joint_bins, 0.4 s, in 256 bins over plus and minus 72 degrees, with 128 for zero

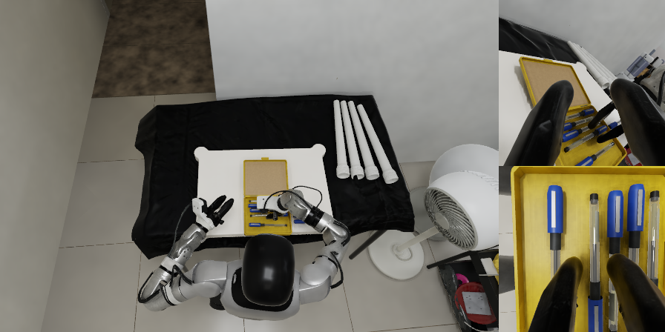R joints -65 -39 61 -4 17 49 61, 274 -15 82, -3 43 -90, 99 12 2, 18. L joints 25 55 4 -40 -85 6 -7, 261 131 209, 83 -55 -1, -45 -68 57, 28. Camera -119 39 1155, 48 3 -88, 10 -100 2

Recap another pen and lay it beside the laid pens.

131 130 129 131 127 125 125 47 128 128 128 128 128 128 128 107
